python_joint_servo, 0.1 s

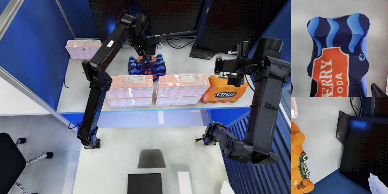R joints -21 54 78 -68 -16 -105, 251 -344 308, 70 0 -72, 72 -1 70, 87. L joints -31 132 146 -82 14 50, 414 3 188, 12 -40 -91, -99 -12 -7, 88. Camera -181 38 828, 47 -2 -88, -3 -100 1
right.servo_j([-0.359, 0.947, 1.354, -1.187, -0.273, -1.824])
right.gripper.move(0.087)
left.servo_j([-0.547, 2.303, 2.544, -1.436, 0.246, 0.875])
left.gripper.move(0.088)

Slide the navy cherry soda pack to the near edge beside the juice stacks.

right.servo_j([-0.360, 0.947, 1.355, -1.187, -0.274, -1.824])
right.gripper.move(0.088)
left.servo_j([-0.545, 2.300, 2.541, -1.439, 0.241, 0.876])
left.gripper.move(0.087)
